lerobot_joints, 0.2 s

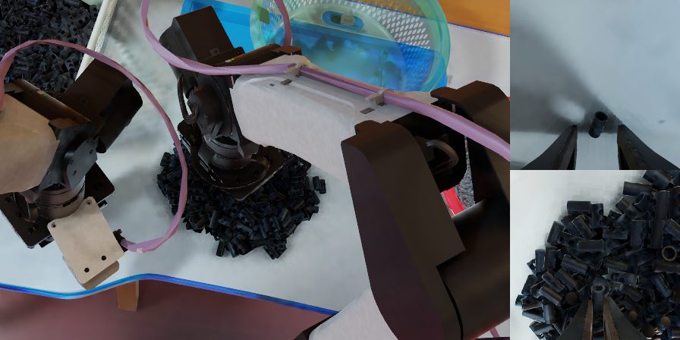R joints 14 90 44 -36 10 76, 266 -196 41, 18 -14 -97, -88 -46 -9, 7. L joints -46 112 65 -41 -8 109, 254 2 15, 13 6 -99, -43 90 0, 27. Camera -40 -31 759, 36 -24 -90, -26 -95 15
{"right_j1.pos": 13.8, "right_j2.pos": 89.9, "right_j3.pos": 43.9, "right_j4.pos": -36.0, "right_j5.pos": 10.5, "right_j6.pos": 76.3, "right_grip.pos": 7, "left_j1.pos": -46.0, "left_j2.pos": 112.0, "left_j3.pos": 65.0, "left_j4.pos": -40.6, "left_j5.pos": -7.8, "left_j6.pos": 109.0, "left_grip.pos": 31}

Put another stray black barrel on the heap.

{"right_j1.pos": 13.9, "right_j2.pos": 89.7, "right_j3.pos": 43.6, "right_j4.pos": -35.7, "right_j5.pos": 11.9, "right_j6.pos": 76.1, "right_grip.pos": 3, "left_j1.pos": -46.5, "left_j2.pos": 112.0, "left_j3.pos": 64.2, "left_j4.pos": -40.0, "left_j5.pos": -8.0, "left_j6.pos": 109.2, "left_grip.pos": 31}
